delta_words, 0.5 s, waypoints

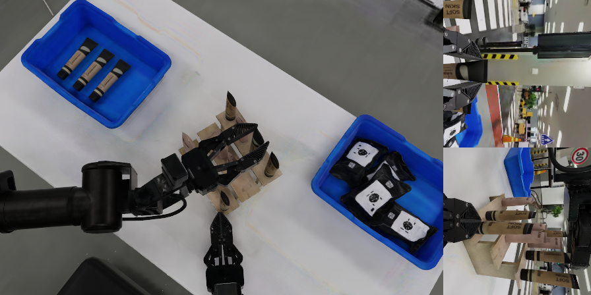R 2 970 130, -7 19 98, 100 0 7, 0. L 76 796 268, 85 0 52, 52 1 -85, 37. Camera 1027, 0 96 30, 100 0 0

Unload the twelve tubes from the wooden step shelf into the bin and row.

R left 1 down 8 near 3 tipnear 1 L up 16 tipaway 0 close 9
